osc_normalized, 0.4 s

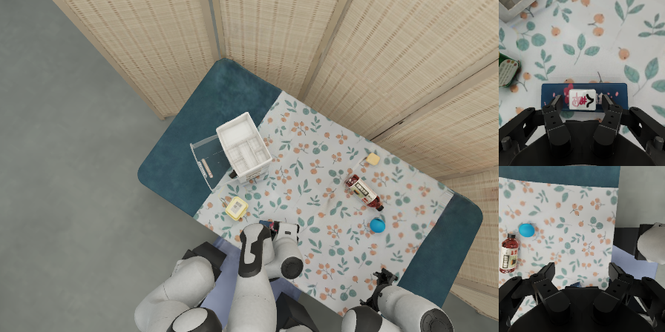R 332 -249 316, 0 -2 -100, -100 -2 0, 85. L 332 57 60, 23 17 -96, 40 -91 -7, 63. Camera 316 193 1241, 15 9 -98, 54 -84 0

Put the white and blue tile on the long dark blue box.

[0.000, 0.000, 0.000, 0.000, 0.000, 0.000, -1.00, -0.002, -0.002, 0.085, 0.003, -0.002, 0.000, -0.48]
